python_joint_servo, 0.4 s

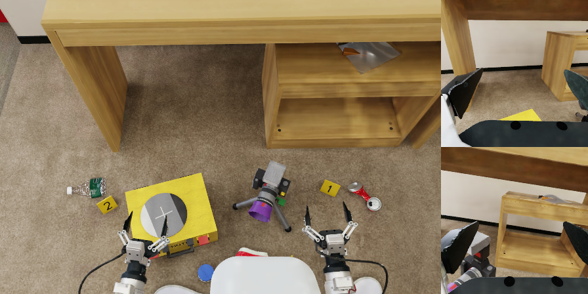R joints -110 82 36 138 2 8 -1, 371 -228 520, 100 5 7, 4 -99 13, 98. L joints 112 -87 -54 -135 -20 -7 21, 352 269 491, 99 -15 -4, -15 -99 -3, 98. Camera -8 50 1581, 47 1 -88, 0 -100 -1
right.servo_j([-1.917, 1.426, 0.634, 2.411, 0.030, 0.148, -0.018])
right.gripper.move(0.098)
left.servo_j([1.963, -1.518, -0.941, -2.354, -0.358, -0.123, 0.365])
left.gripper.move(0.098)

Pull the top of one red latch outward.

left.servo_j([1.945, -1.281, -0.995, -2.234, -0.247, -0.225, 0.483])
left.gripper.move(0.050)
